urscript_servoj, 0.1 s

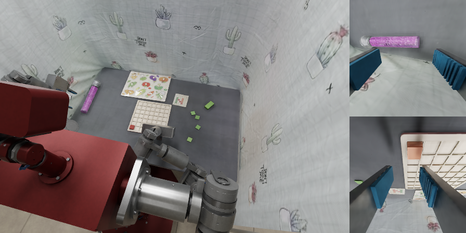R joints 125 -99 21 99 1 -108 67, 362 -112 66, 52 2 -85, -4 100 0, 37. L joints 38 107 49 116 42 -125 -34, 374 395 150, 33 1 -94, -94 -3 -33, 74. Camera -36 -268 910, 49 11 -86, 22 -97 0
servoj([2.1817, -1.7253, 0.3629, 1.7300, 0.0143, -1.8770, 1.1780]) # right
rq_move(127) # right
servoj([0.6651, 1.8753, 0.8628, 2.0267, 0.7321, -2.1760, -0.5917]) # left
rq_move(0) # left

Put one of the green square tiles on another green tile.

servoj([2.2073, -1.6804, 0.4517, 1.8569, 0.0552, -1.9964, 1.1251]) # right
rq_move(126) # right
servoj([0.6720, 1.8799, 0.8632, 2.0305, 0.7312, -2.1746, -0.5932]) # left
